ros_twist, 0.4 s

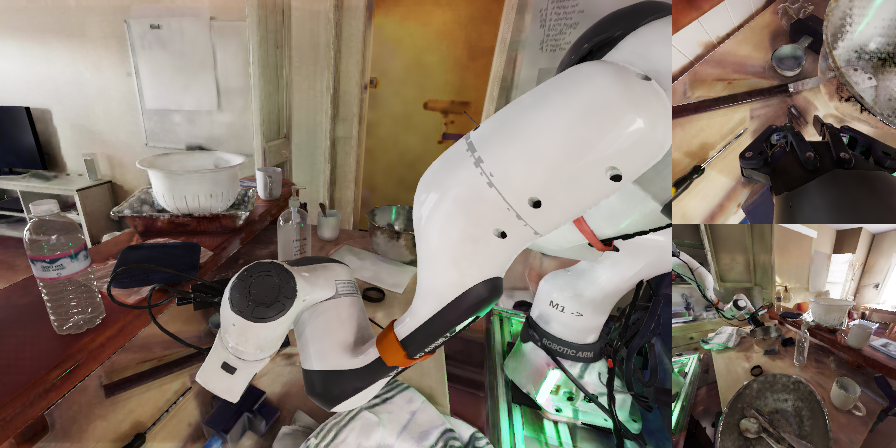R 536 264 30, 43 -39 -81, -68 -74 0, 43. Camera 214 636 505, 35 -86 -38, -92 -39 4

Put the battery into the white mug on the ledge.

twist: {linear: {x: 0.010, y: -0.009, z: -0.018}, angular: {x: 0.00, y: 0.00, z: 0.00}}
gripper: {position: 0.043}
